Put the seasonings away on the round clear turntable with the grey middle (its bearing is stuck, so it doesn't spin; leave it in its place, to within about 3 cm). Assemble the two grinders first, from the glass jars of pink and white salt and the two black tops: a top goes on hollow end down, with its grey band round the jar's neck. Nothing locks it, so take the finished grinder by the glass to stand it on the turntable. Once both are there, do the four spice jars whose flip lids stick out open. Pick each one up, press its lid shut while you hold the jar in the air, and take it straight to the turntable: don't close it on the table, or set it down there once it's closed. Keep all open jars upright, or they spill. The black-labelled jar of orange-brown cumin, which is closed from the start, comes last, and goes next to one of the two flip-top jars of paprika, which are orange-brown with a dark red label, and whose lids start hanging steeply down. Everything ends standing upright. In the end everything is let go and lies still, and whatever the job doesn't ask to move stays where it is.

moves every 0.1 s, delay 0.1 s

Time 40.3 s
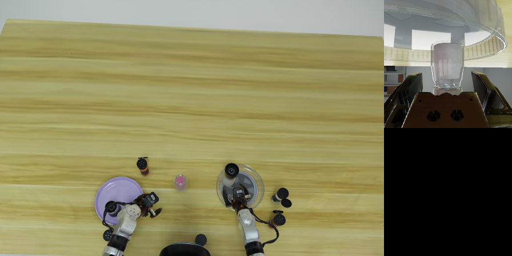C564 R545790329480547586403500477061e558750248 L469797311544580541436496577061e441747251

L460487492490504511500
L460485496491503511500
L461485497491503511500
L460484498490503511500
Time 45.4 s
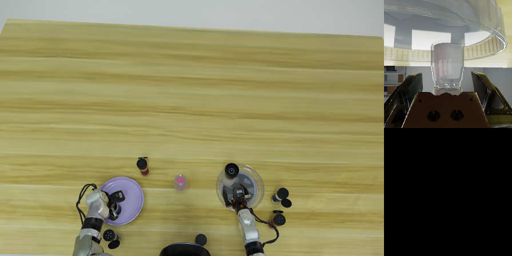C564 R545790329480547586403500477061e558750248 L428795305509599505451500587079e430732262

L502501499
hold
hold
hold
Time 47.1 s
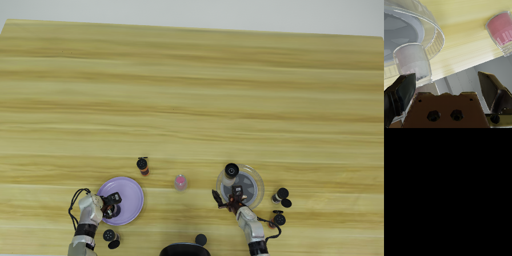C564 R533783324456553573412459476078e560748248 L431789305523596516449498586049e427731256

R483488501492499514500 L530485523518498484490
R482488501491498515500 L532489523518498483490
R483489501491498515500 L532490523517498483490
R483489502491498515500 L532490523517497484490
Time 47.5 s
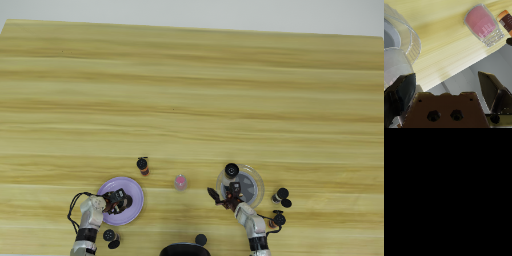C564 R528779325446552566420443479078e559748252 L442786312541585534446493584049e429734254

R483489501491499515500 L531490521517497484490
R483489501491499515500 L530489519517497484490
R483489502491498516500 L531485519517498484490
R483489502491498515500 L530485517516497484490
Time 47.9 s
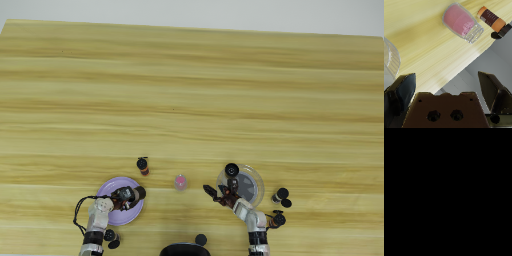C564 R523776325438549561430431484078e558748255 L452785317553570547442489581049e432739252

R482488502491498515500 L530484516516497484490
R482488501491498515500 L530483515517497484490
R482487502491498516500 L530481514517497484490
R482487502491498516500 L530480513517498484490
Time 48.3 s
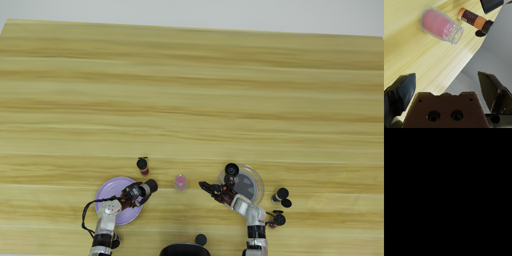C564 R517773326428543554444417491078e556748260 L465780323564547561436487576049e439745251

R481487502491498516500 L529479512516498483490
R481486502491498516500 L529479511516498483490
R480485502491497517500 L530477512517497483490
R481485502491497516500 L527478511516497485490
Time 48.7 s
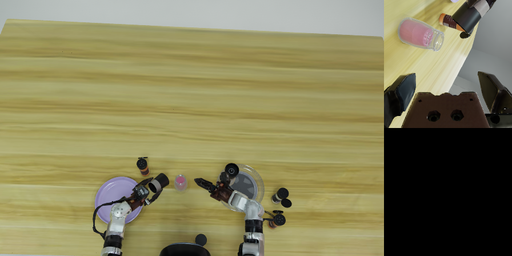C564 R512770327421536549458409498078e553747264 L475776326568525568432488572049e445749252

R483487502492498515500 L524480509514498487490
R485488501493498513500 L520484506512499490490
R490491501496499508500 L513489503508500493490
R491491501497498507500 L512490502506500495490
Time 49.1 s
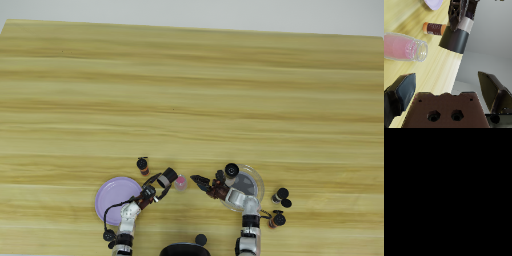C564 R507767328415528545472404506078e551746267 L482771329568506573428488568049e451752254

R491490502497498507500 L512490502505500495490
R490490502497498508500 L514489502506500495490
R490490501498499508500 L513490502505501496490
R491491501498499507500 L512491501505501496490
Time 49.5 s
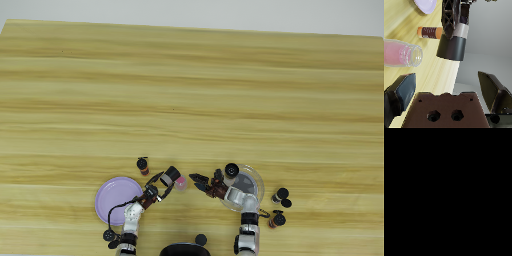C564 R505766328413525543477403510078e550746269 L485769330567499574427488567049e454753255

R491490502498499506500 L512491502505501496490
R492491502498499506500 L512492501505500496490
R493491502499499505500 L510492501504501496490
R494492501500499504500 L508494500503501498490
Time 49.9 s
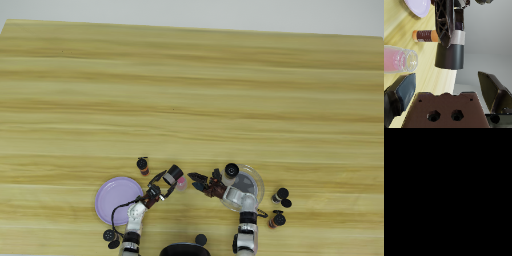C564 R504765328412522543482402513078e549746270 L487768331567494574426489566049e456753256

R495492501501499503500 L506494500502501498490
R496493501501499503500 L506494499
R496494501 L506495499
R496494501 L506495499
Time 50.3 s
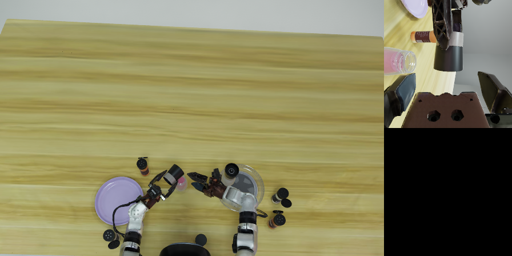C564 R503764328412520543484402513078e549746270 L488767331567493574426489566049e456753256

R497496500 L505495499
R497497500 L504495499
R498499500 L502496500
L501498500
